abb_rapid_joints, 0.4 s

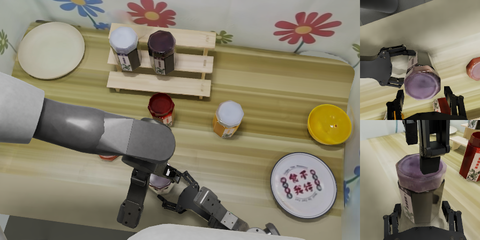R joints -26 12 -28 -92 -10 -13 28, 239 85 44, 45 86 -25, 89 -46 0, 71. L joints -109 34 133 -126 14 -13 -55, 253 114 136, -1 0 -100, 24 97 0, 72. Camera 125 44 892, 34 4 -94, 12 -99 0
T_ROB_R: MoveAbsJ [-25.9,11.8,-27.8,-92.3,-10.5,-12.9,27.9], vmax, fine, tool0;
T_ROB_R: g_MoveTo 71.5;
T_ROB_L: MoveAbsJ [-109.3,33.6,132.6,-126.2,13.7,-12.5,-55.1], vmax, fine, tool0;
T_ROB_L: g_MoveTo 72.0;

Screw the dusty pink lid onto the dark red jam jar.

T_ROB_R: MoveAbsJ [-28.6,14.7,-26.2,-95.0,-8.5,-14.6,28.7], vmax, fine, tool0;
T_ROB_R: g_MoveTo 72.4;
T_ROB_L: MoveAbsJ [-111.2,36.0,129.6,-127.9,10.5,-14.5,-58.3], vmax, fine, tool0;
T_ROB_L: g_MoveTo 72.4;
